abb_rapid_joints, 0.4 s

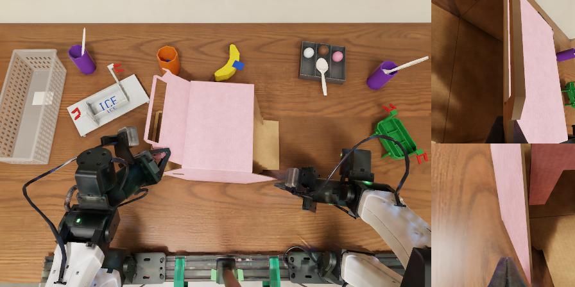R joints -7 75 21 -24 -57 -83, 197 -135 67, 22 82 -53, 98 -20 9, 0. L joints -6 45 21 -9 31 -39, 256 144 158, 67 -57 -47, -4 -67 74, 3. Camera 61 33 788, 33 -1 -94, 0 -100 1
T_ROB_R: MoveAbsJ [-6.6,75.2,21.1,-23.5,-57.3,-82.8], vmax, fine, tool0;
T_ROB_R: g_MoveTo 0.0;
T_ROB_L: MoveAbsJ [-5.8,45.0,21.2,-8.9,31.1,-38.8], vmax, fine, tool0;
T_ROB_L: g_MoveTo 2.6;

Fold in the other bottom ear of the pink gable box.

T_ROB_R: MoveAbsJ [-0.3,82.0,19.2,-8.4,-55.7,-67.1], vmax, fine, tool0;
T_ROB_L: g_MoveTo 0.0;
